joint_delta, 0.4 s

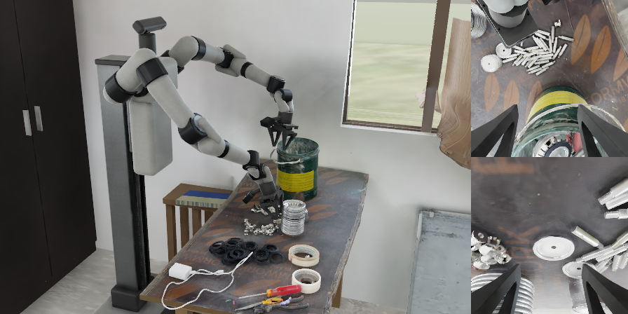R joints -37 -4 -78 -55 -81 -12 -51, 447 96 36, 37 1 -93, 0 100 1, 55. L joints -41 68 -45 -110 -10 -6 -78, 413 228 262, -11 -18 -98, -86 51 0, 55. Camera 908 -1658 924, -32 88 -34, 94 34 0

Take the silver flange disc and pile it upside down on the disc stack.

R495481500553456449569502 L500500500500500500500501
